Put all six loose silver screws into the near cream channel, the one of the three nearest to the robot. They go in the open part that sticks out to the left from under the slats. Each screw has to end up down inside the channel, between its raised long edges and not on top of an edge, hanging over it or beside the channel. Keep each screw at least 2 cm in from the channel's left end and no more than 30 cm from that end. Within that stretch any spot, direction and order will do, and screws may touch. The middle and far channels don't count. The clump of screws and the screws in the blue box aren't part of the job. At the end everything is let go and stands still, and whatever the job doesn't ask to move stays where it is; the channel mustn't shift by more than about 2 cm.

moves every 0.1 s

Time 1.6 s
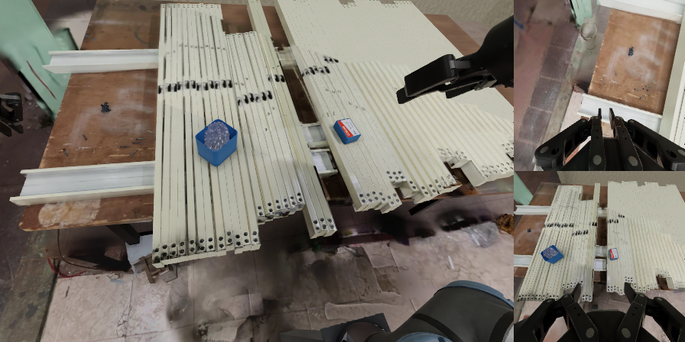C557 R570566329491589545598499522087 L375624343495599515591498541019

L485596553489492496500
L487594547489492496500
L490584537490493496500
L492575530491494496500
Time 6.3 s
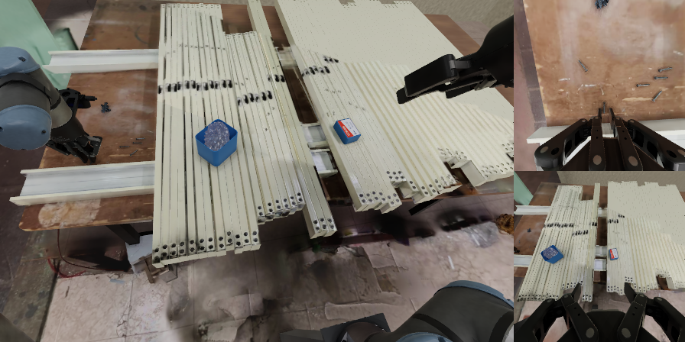C557 R570566329491589545598499522087 L391666353500600500600500506019

L499504502500503500500
L499504502
L499504502
L499504502
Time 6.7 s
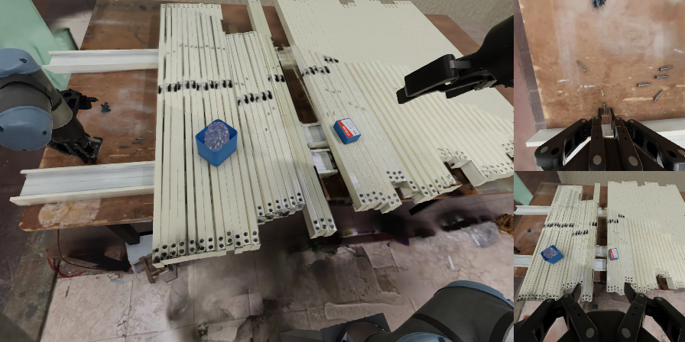C557 R570566329491589545598499522087 L390667353500600499600500504019

L499504502
L499504501
L499504501
L499504501
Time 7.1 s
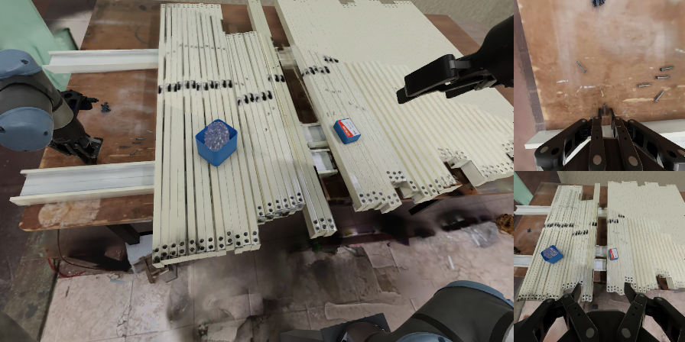C557 R570566329491589545598499522087 L390667353500600500600500504019

L499504501
L499504500
L499504500
L499504500
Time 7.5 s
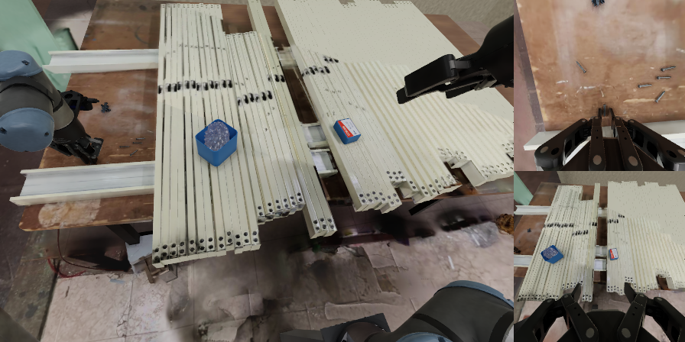C557 R570566329491589545598499522087 L390668353500600500600500504019

L499504500
L499505500
L499505500
L499505500
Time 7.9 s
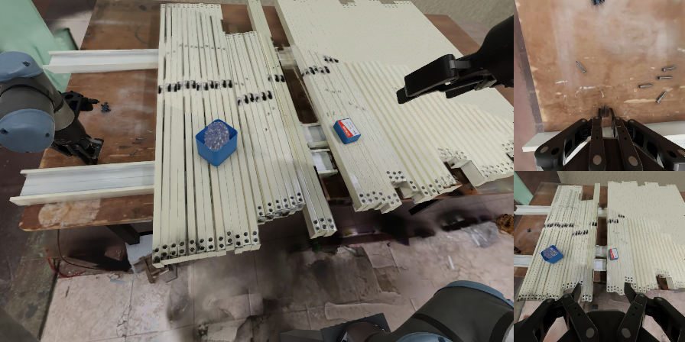C557 R570566329491589545598499522087 L390669354500600500600500504019

L500500500
hold
L500499500
L500498500
L500497500
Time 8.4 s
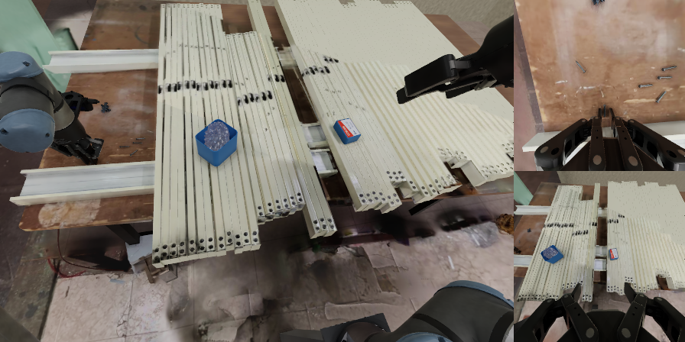C557 R570566329491589545598499522087 L390669353500600499600500504019

L500496501
L499497502
L499497502
L499498502
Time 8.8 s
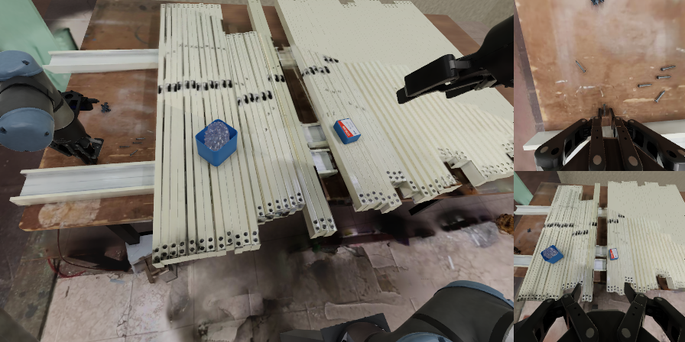C557 R570566329491589545598499522087 L390668354500600499600500504019

L499498502
L499499502
L499500501
L499501501
hold
L499502501
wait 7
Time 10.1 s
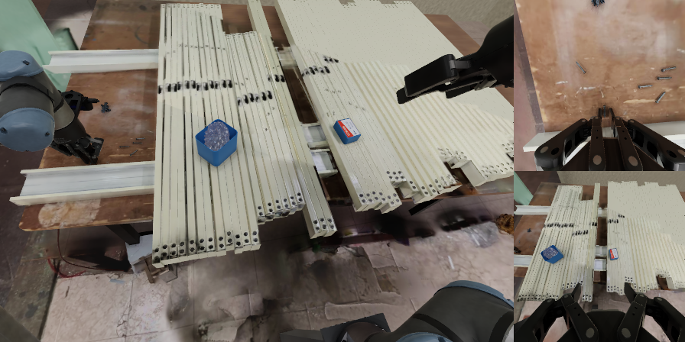C557 R570566329491589545598499522087 L390668354500600500600500504019

L500500500500500500480
L500499500500501500480
L500499500500500500480
hold
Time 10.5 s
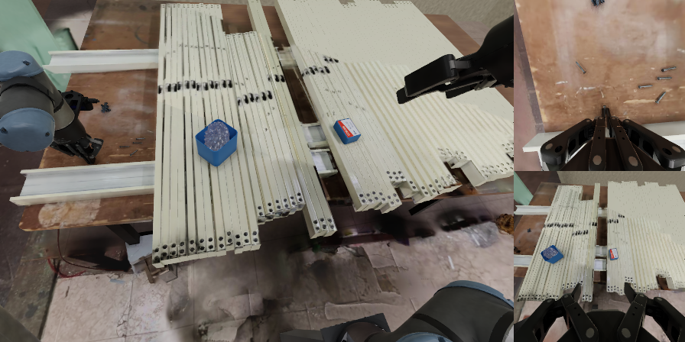C557 R570566329491589545598499522087 L390668354500600500600500504004

L500489500500500500493
L500479500
L498459494
L496441488
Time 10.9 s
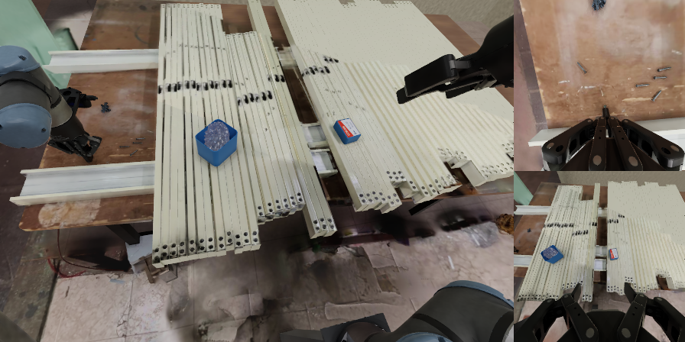C557 R570566329491589545598499522087 L390664353500600499600500504003

L489444466
L483452446
L480479437501501500497
L480503434
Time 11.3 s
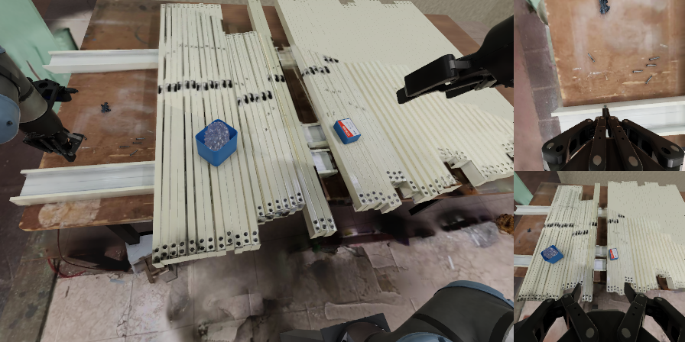C557 R570566329491589545598499522087 L387653343500600500600500504003

L484522448
L489534461
L493534476
L497531486
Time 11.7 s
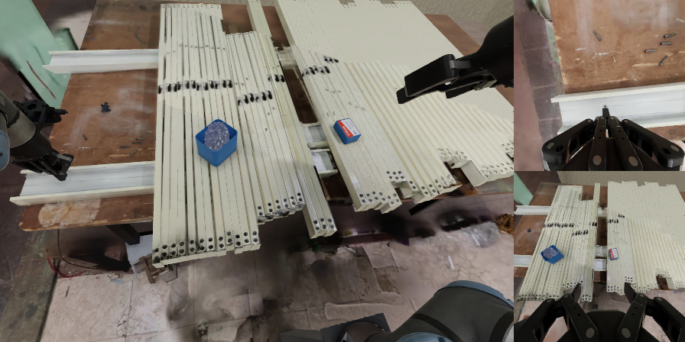C557 R570566329491589545598499522087 L384659333500600500600500503003

L499523492
L500515495
L500508497
L500504498
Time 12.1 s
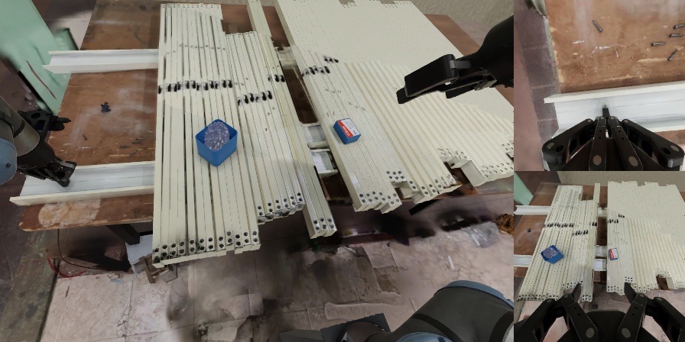C557 R570566329491589545598499522087 L383664332500600500600500503003

L500502499
hold
hold
hold
L500500499500500500517
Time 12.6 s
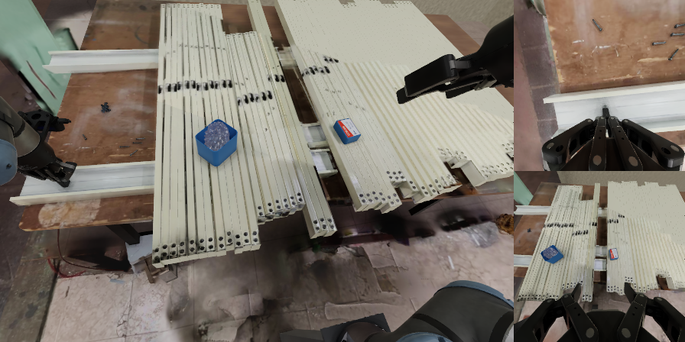C557 R570566329491589545598499522087 L383664332500600500600500503003

L500500499500500500517
L500491501500496500517
L500482502500492500517
L498469518500486500505
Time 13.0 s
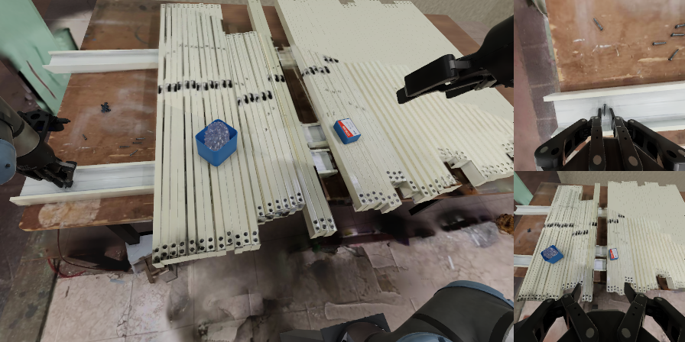C557 R570566329491589545598499522087 L383663331500600500600500506019

L495459534500482500500
L492465556500477500500
L490473573500474500500
L489484585500472500500
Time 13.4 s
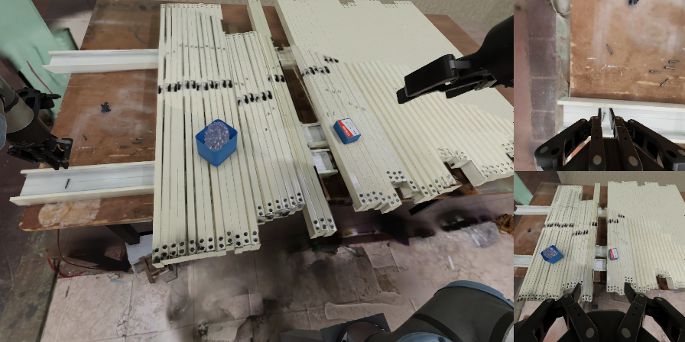C557 R570566329491589545598499522087 L381655343500600500597500523019

L489491592500471500500
L489500592500471500500
L490507589500471500500
L492518572500473500500
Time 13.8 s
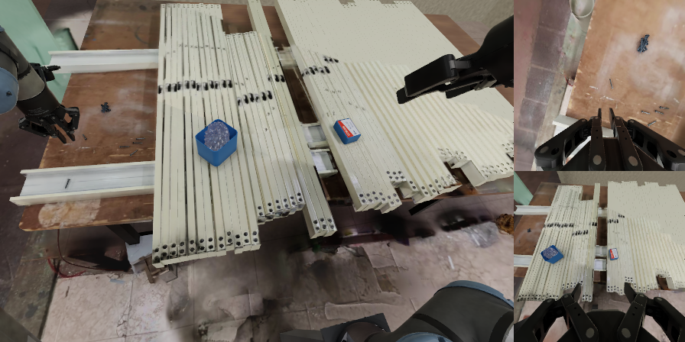C557 R570566329491589545598499522087 L378655364500600500589500546019

L494528557500475500500
L497530537500480500500
L498529523500484500500
L500521513500490500500
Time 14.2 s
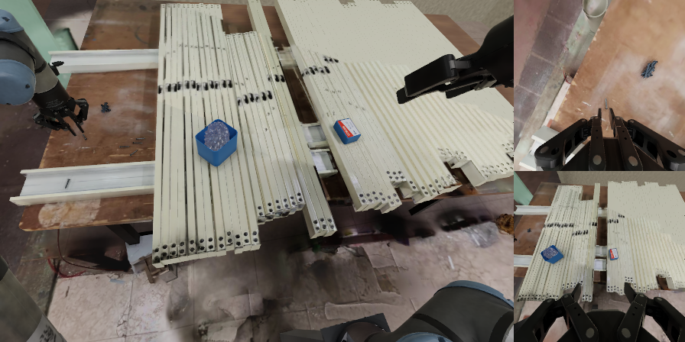C557 R570566329491589545598499522087 L377661375501600500579500561019

L500513508500494500500
L501506505500497500500
L501502503
L501500502
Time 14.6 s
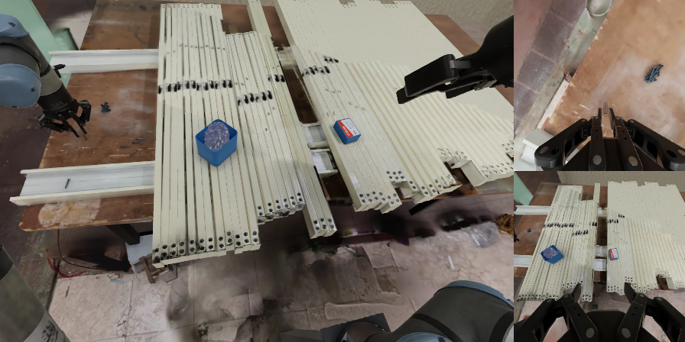C557 R570566329491589545598499522087 L377664376501600500577500564019

hold
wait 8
L498505501
L496509503
L496512504
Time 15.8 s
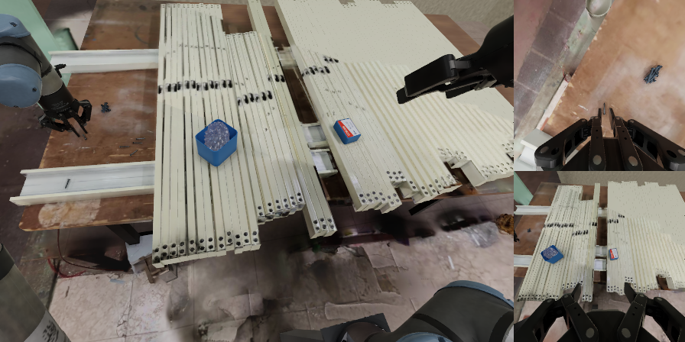C557 R570566329491589545598499522087 L377665377501600500577500564019

L495514504
L496512503
L497510501
L497507500
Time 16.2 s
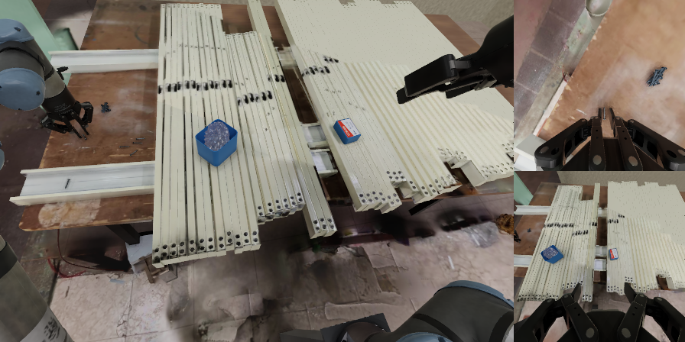C557 R570566329491589545598499522087 L376667377501600500577500564019

L498505500
L498503499
L498503499
L498502499
L499502499
L499501499
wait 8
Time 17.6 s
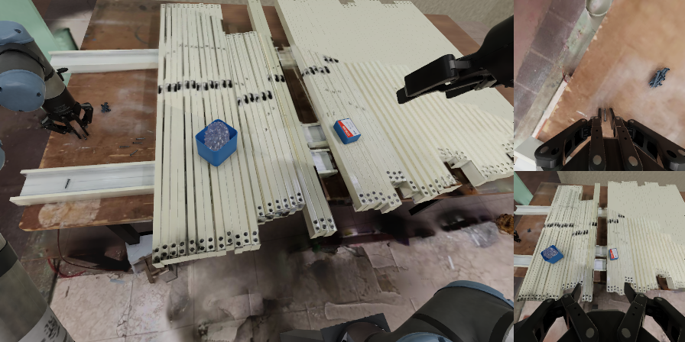C557 R570566329491589545598499522087 L376668378501600500577500564019

hold
L500501499500500501480
L500500500500501501480
L500500500500500501480
